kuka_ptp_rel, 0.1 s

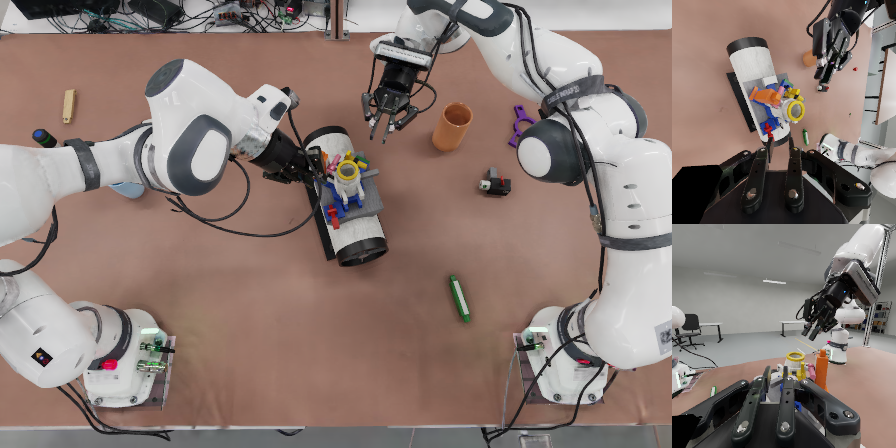R joints 21 58 6 -55 57 54 -127, 405 -80 282, -94 33 -12, 33 94 3, 21. L joints -40 -16 -15 -140 -43 146 -23, 281 55 316, 0 -53 -85, 1 -85 53, 25. Camera -87 14 1038, 35 0 -94, -1 -100 0

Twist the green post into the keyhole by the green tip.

R: PTP_REL {A1 0.28, A2 -1.98, A3 -0.52, A4 -2.70, A5 -2.48, A6 0.19, A7 -2.62}
R: GRIP(20.1)
L: GRIP(24.9)
